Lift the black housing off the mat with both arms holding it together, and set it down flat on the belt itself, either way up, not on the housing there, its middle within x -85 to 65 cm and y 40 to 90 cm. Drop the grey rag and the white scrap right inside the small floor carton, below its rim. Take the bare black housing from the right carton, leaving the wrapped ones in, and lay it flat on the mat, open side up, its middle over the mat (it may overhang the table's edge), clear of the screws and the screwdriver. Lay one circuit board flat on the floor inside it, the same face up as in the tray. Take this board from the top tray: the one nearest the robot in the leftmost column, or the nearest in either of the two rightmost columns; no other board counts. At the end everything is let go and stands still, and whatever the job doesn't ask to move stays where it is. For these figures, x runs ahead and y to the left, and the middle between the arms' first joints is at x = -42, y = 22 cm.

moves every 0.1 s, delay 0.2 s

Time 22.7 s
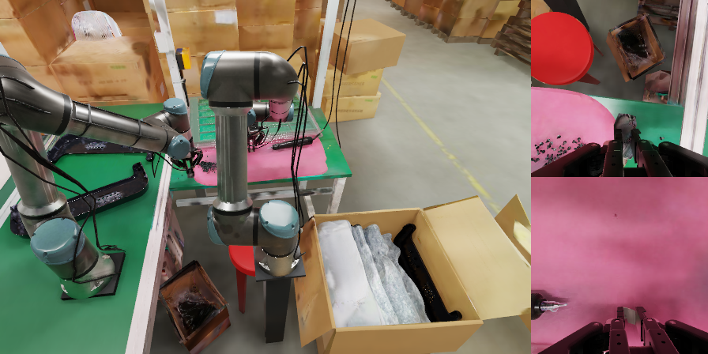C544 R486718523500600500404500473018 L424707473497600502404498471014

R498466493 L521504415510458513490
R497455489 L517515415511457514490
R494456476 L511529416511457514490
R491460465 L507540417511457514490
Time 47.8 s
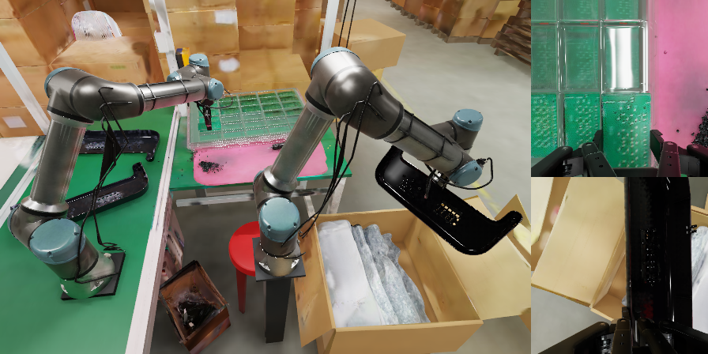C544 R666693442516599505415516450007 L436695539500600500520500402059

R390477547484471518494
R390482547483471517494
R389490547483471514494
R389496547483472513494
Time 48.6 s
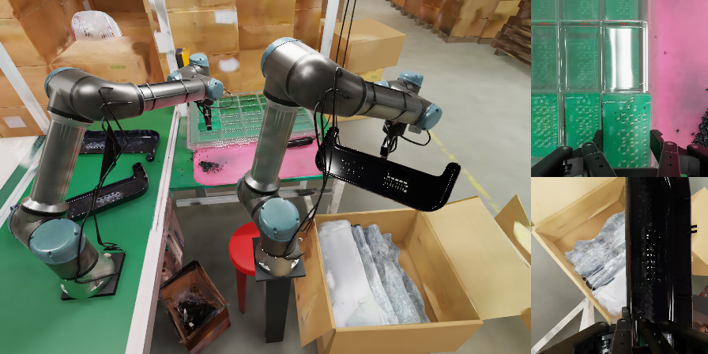C544 R614683465492597478448478418007 L436695540500600500520500402059

R390515546482473507494
R390517546482473507494
R391517547483473507494
R391517547483473507494
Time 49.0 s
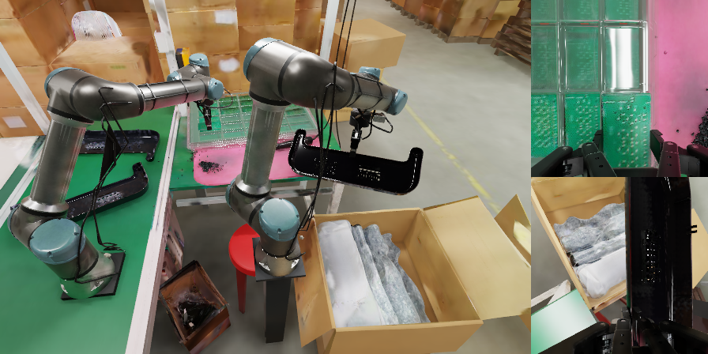C544 R588686477493593463469463413007 L436695540500600500520500402059

R392521546484474506494
R393525546484476505494
R398535544486478504494
R402543542488481503494
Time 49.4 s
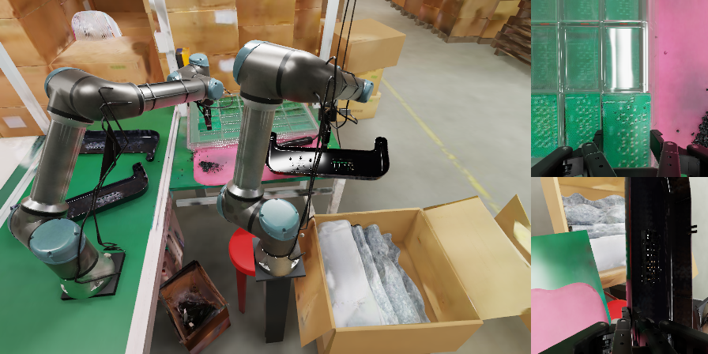C544 R562690488498586450491450414007 L436695540500600500520500402059

R416544535491485502494
R429543529493488501494
R450532519495492500494
R468522511497495500494
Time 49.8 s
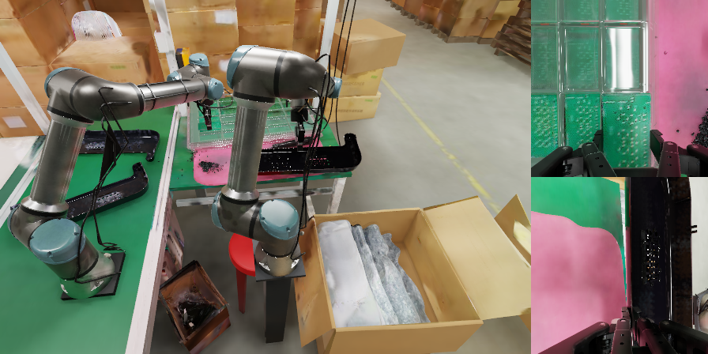C544 R541697497504581442505442419007 L436695540500600500520500402059

R482513505498498500494
R491507502
R496504500
R498503499
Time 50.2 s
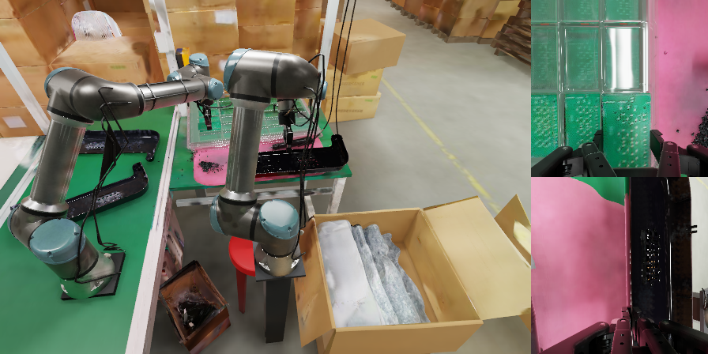C544 R529704502508579440510439421007 L436695540500600500520500402059

R498502499
R499502499
hold
hold
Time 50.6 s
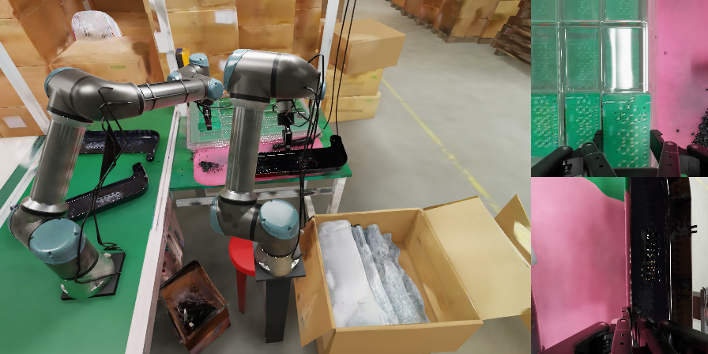C544 R528705502508579439510439422007 L436695540500600500520500402059

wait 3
R501507500
R501514500
R501520500
R501523500499499500494
R501522500
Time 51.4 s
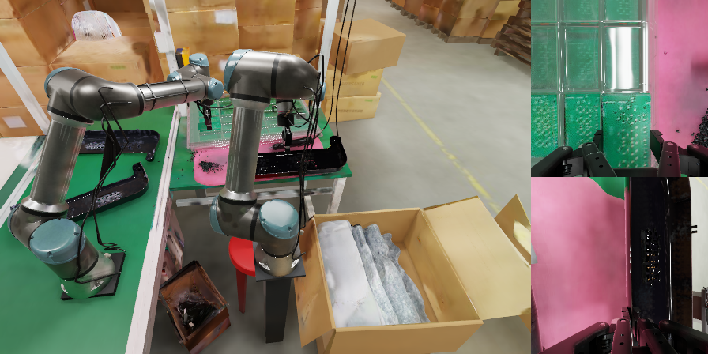C544 R528707502508579439510439422007 L436695540500600500520500402059

R501519500
R500514500
R500509500
R499505500
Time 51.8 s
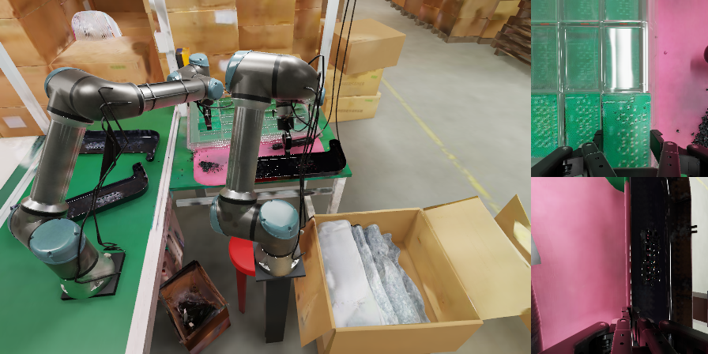C544 R529712502508579439510438422007 L436695540500600500520500402059

R499503500
hold
hold
hold
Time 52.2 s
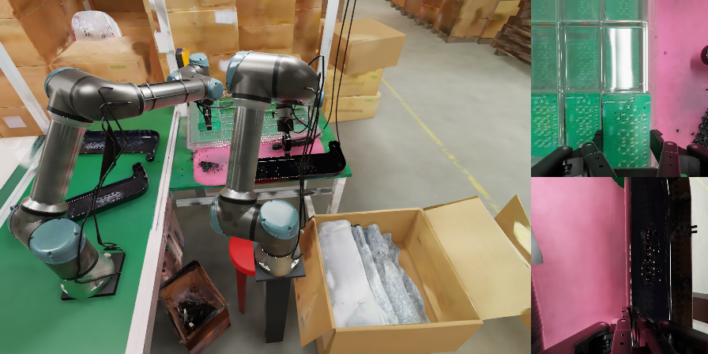C544 R529713502508578439511438422007 L436695540500600500520500402059

R500499500500500500515
R500499500500500500516
R501498500500500500515
R501498500500500500516
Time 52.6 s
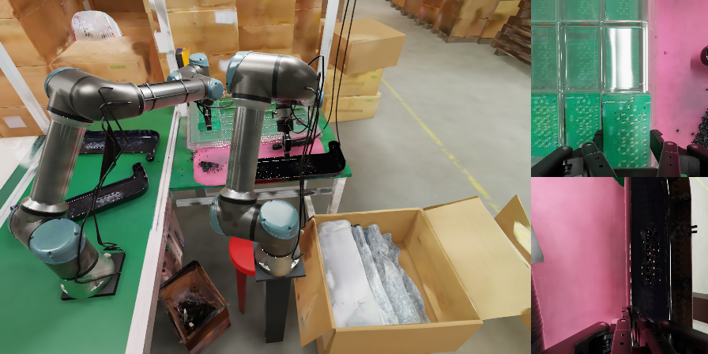C544 R528714502508578439511438422007 L436695540500600500520500402059

R500498501500500500513
R500498501
R500493505
R500489509
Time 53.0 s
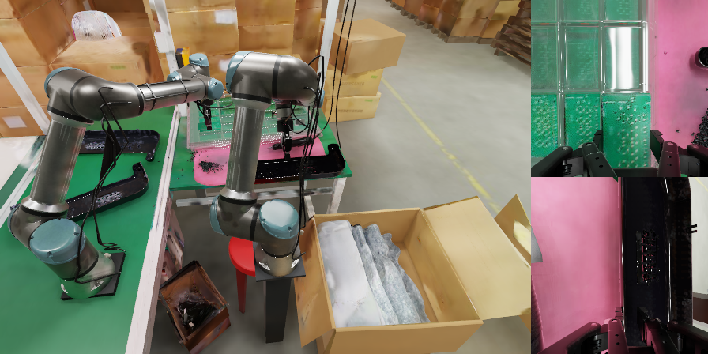C544 R528714502508578438511438423022 L436695540500600500520500402059

R503475515502502501500
R505463519503504501500
R520443514508509503500
R535427508512514504500
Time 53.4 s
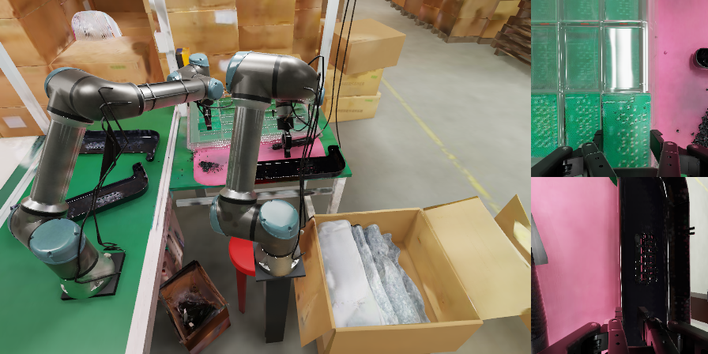C544 R529711504508578438511438422022 L436695540500600500520500402059

R556428491516518505500
R572434476518520506500
R584453458518520506500
R591472445517519506500
